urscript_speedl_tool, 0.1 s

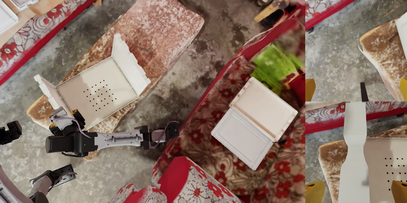R -188 977 85, -40 68 62, 82 -4 57, 75. L -412 937 35, -15 88 45, 94 -1 34, 94. Camera 1249, 19 97 17, 98 -20 0

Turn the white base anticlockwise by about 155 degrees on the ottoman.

speedl(in_tool([0.000, 0.000, 0.000, 0.00, 0.00, 0.00]), a=5) # right
rq_move(169) # right
speedl(in_tool([0.046, 0.022, 0.004, -0.18, 0.13, 0.12]), a=5) # left
rq_move(0) # left
